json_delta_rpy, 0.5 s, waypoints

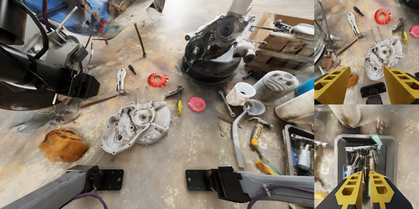R 81 -696 117, 36 -21 -91, -42 -91 4, 10. L 259 207 293, 45 -12 -89, -26 -97 0, 67. Camera 53 -19 531, 51 1 -86, 0 -100 -1

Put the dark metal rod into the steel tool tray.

{"right": {"position": {"x": -26.9, "y": -59.9, "z": -49.0}, "rotation": {"roll": 0.0, "pitch": -4.3, "yaw": -2.7}, "grip": 0.00}, "left": {"position": {"x": -0.1, "y": -0.1, "z": -0.1}, "grip": 0.73}}
